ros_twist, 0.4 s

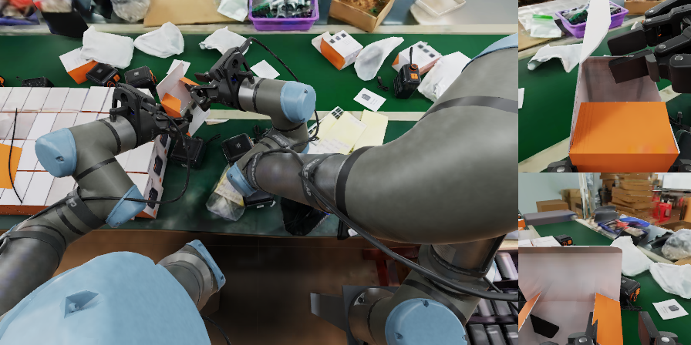R 548 191 241, 48 83 -30, 87 -50 0, 37. L 486 234 196, 71 -41 -57, -51 -86 -2, 62. Camera 76 8 752, 40 2 -92, 2 -100 -2

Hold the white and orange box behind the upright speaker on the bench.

right_twist: {linear: {x: 0.002, y: 0.004, z: 0.044}, angular: {x: -0.11, y: 0.07, z: 0.00}}
right_gripper: {position: 0.036}
left_twist: {linear: {x: 0.000, y: 0.000, z: 0.000}, angular: {x: 0.00, y: 0.00, z: 0.00}}
left_gripper: {position: 0.023}
